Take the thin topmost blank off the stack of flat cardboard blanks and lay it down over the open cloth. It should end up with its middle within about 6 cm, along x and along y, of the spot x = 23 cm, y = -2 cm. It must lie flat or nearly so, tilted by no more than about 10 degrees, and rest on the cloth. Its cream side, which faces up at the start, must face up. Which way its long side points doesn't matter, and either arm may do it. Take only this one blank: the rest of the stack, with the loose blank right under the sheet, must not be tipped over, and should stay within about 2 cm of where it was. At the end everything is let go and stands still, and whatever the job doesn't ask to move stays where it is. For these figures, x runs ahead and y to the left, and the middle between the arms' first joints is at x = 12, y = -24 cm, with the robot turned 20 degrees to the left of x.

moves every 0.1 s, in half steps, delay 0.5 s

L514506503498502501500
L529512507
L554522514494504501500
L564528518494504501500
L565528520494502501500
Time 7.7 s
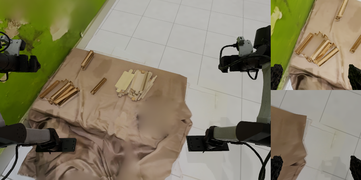C560 R613642361501588548600498502094 L388638359497586551600501504094

L562534524490500502500
L561536526491500504500
L566540526489500505500
L543528519493496503500
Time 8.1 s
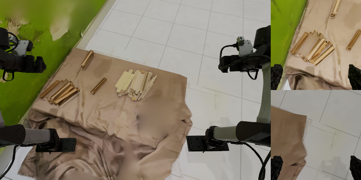C560 R613642361501588548600498502094 L397641361501587548600501496094

L541528520493496503500
L547530519493500503500
L561538522489504505500
L549530518491502504500
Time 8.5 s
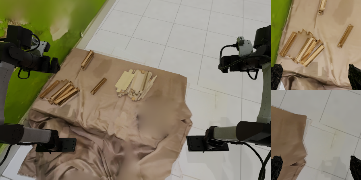C560 R613642361501588548600498502094 L408646363504590543600501490094

L545530520491502504500
L550526520493502503500
L562530524491506504500
L552518521494504502500
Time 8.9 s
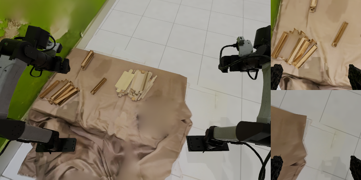C560 R613642361501588548600498502094 L418651366505592538599501486094

L551518524496504502500
L553518523494506501500
L569524525492510501500
L554522519494506501500
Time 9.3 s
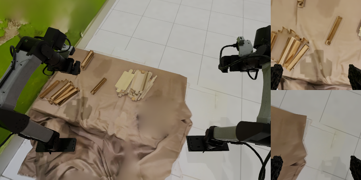C560 R613642361501588548600498502094 L427658368505595530598501481094

L554526514491506499500
L558526514491506499500
L574532521487510499500
L559528512487508501500
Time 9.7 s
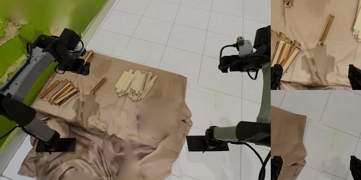C560 R613642361501588548600498502094 L436663371505597525597501475094

L557532506487508499500
L555532502485508500500
L569536508484510498500
L555534501485508500500
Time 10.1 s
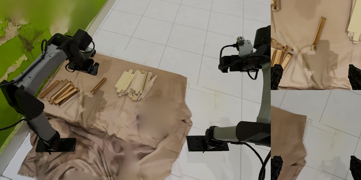C560 R613642361501588548600498502094 L446669374505598521595502470094

L551540493481508502500
L551538493482508503500
L565542500481510502500
L548540490482508503500
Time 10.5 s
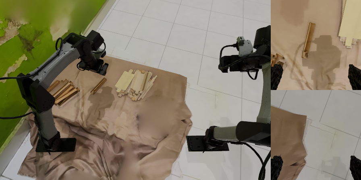C560 R613642361501588548600498502094 L456674379506598517593500464094

L544546486480506504500
L542546486480506504500
L552546495482506503500
L540546487483506505500
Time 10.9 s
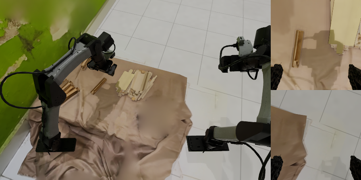C560 R613642361501588548600498502094 L468681382508599512591498458094

L527548477482504508500
L515540474483500507500
L516530480487498505500
L514530481487498505500
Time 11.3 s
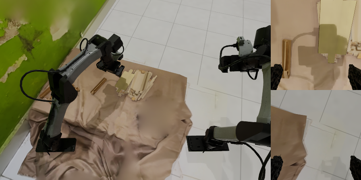C560 R613642361501588548600498502094 L475687385509599509589496455094

L512530482487498505500
L505530476485498506500
L502528475486498508500
L503524477487498505500
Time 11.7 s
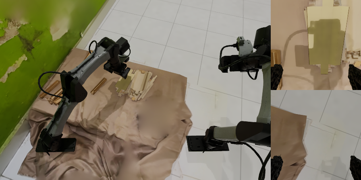C560 R613642361501588548600498502094 L482693386508599506588496453094

L507522480489498505500
L505524481487498505500
L500520480488498507500
L497518477488498507500
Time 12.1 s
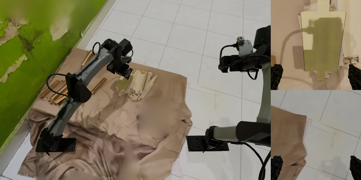C560 R613642361501588548600498502094 L485697387508599506588495453094

L495514478488498507500
L495512478488498507500
L493512479488498507500
L494512481488498507500
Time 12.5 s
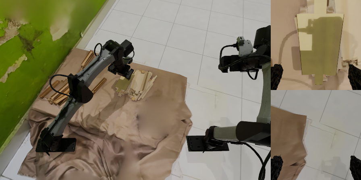C560 R613642361501588548600498502094 L487698387509599506588495453094

L494510481488498507500
L491508480488500507500
L488504481490500507500
L486500482490500507500
L485500485490500507500
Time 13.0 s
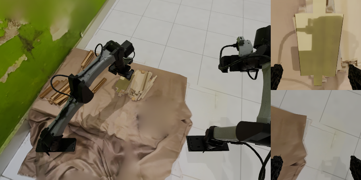C560 R613642361501588548600498502094 L487699387509599506588495453094

L485500485491500508500
L483500486491500508500
L483502486491500508500
L483502486491500508500
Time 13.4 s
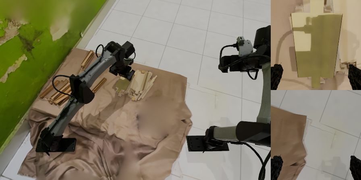C560 R613642361501588548600498502094 L488700386509599505589494454094

L481518476491500508500
L480532467488502507500
L489532474
L525500513518500481500
L551480543535500470500
L556486550537500469500
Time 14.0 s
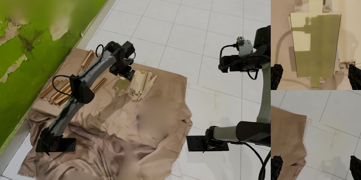C560 R613642361501588548600498502094 L488701385508600503589494454094

L561494557535500470500
L559496557536500472500
L557494558534500473500
L557498558534500473500
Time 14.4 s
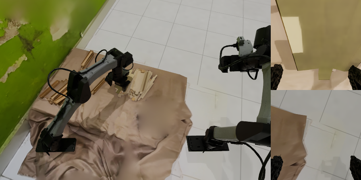C560 R613642361501588548600498502094 L478711373493599484589499455094

L557498558534500473500
L557498558532500473500
L557498558532500473500
L557500558532500473500
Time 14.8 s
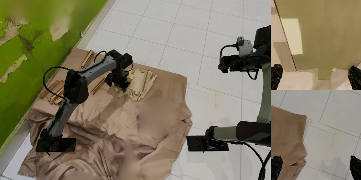C560 R613642361501588548600498502094 L478712372494599485589499455094

L557500558532500473495
L557498558532500473495
L557498558531500476494
L556498559531500476494
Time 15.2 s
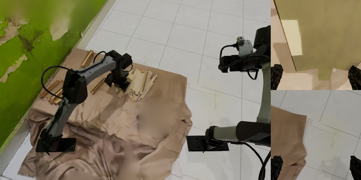C560 R613642361501588548600498502094 L478712372495599486589498455094

L554498560531500476494
L551498559529500477494
L547498560528500479494
L545498559526500480494
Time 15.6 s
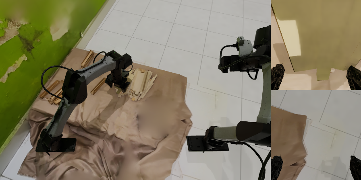C560 R613642361501588548600498502094 L479713372496599486589497455089

L543498560526500480494
L540498557524500481494
L536498550522500484494
L531498541519500488494
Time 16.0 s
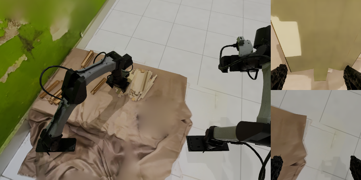C560 R613642361501588548600498502094 L480713371498599487589496454080

L526498535515500489494
L524498531513500490494
L523498527513500490494
L523498523511500491494
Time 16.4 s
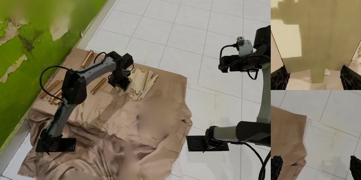C560 R613642361501588548600498502094 L482713374501600491589495454071

L520500522509500490500
L519502518507500491500
L514502512504500494500
L509502505
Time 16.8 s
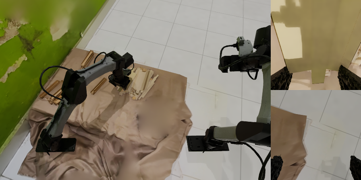C560 R613642361501588548600498502094 L483713376502600495589496454064

L504502498
L500494496
L500486496
L498468494
